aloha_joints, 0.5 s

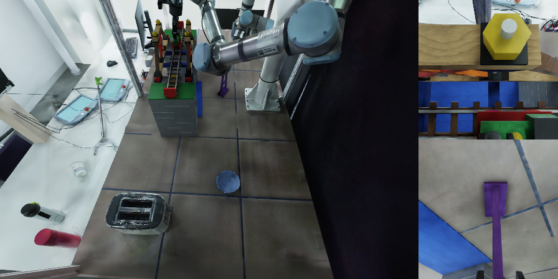R joints 13 -55 133 -269 -85 21, 278 -136 238, 30 57 -76, -88 47 0, 37. L joints -52 -177 -69 -64 -115 -57, 647 -55 467, 18 1 -98, 7 -100 0, 25. Camera 384 1118 1019, 2 -57 -82, -100 -5 1
[-0.910, -3.085, -1.200, -1.123, -2.012, -0.989, 0.28, 0.230, -0.953, 2.319, -4.687, -1.484, 0.364, 0.42]

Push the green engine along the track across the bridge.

[-0.881, -3.170, -1.072, -1.177, -1.994, -1.013, 0.29, 0.230, -0.953, 2.319, -4.687, -1.484, 0.364, 0.42]
